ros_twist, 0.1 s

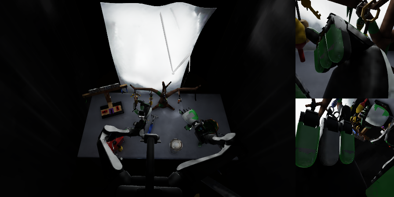R 416 -239 172, 17 62 -77, -81 -35 -46, 95, tips 33 134 68, 38 10 78, 23 75 5, 37 73 -8, 46 76 -27. L 559 121 162, 69 72 8, 72 -69 1, 23, tips 22 -95 81, 22 -46 83, 17 -74 18, 35 -74 8, 51 -73 -3. Camera -157 2 1291, 56 2 -83, 4 -100 0

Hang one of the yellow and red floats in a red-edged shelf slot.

right_twist: {linear: {x: 0.000, y: 0.000, z: 0.000}, angular: {x: 0.00, y: 0.00, z: 0.00}}
right_gripper: {position: 0.095}
right_thumb: {thumb_x: 0.000, thumb_y: 0.000, thumb_z: 0.000}
right_index: {index_x: 0.000, index_y: 0.000, index_z: 0.000}
right_middle: {middle_x: 0.000, middle_y: 0.000, middle_z: 0.000}
right_ring: {ring_x: 0.000, ring_y: 0.000, ring_z: 0.000}
right_little: {little_x: 0.000, little_y: 0.000, little_z: 0.000}
left_twist: {linear: {x: -0.004, y: -0.001, z: 0.009}, angular: {x: 0.00, y: 0.00, z: 0.00}}
left_gripper: {position: 0.000}
left_thumb: {thumb_x: 0.000, thumb_y: 0.000, thumb_z: 0.000}
left_index: {index_x: 0.000, index_y: 0.000, index_z: 0.000}
left_middle: {middle_x: 0.000, middle_y: 0.000, middle_z: 0.000}
left_ring: {ring_x: 0.000, ring_y: 0.000, ring_z: 0.000}
left_little: {little_x: 0.000, little_y: 0.000, little_z: 0.000}
